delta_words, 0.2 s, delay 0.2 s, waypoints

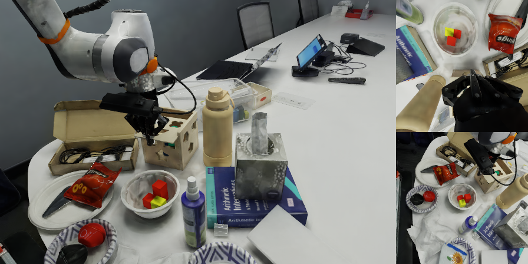R -153 427 645, -1 100 3, -93 -2 35, 0. Camera 558, -2 53 85, 100 4 0

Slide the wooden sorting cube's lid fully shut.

R right 14 down 6 away 23 tipnear 2 cw 1 tipright 1
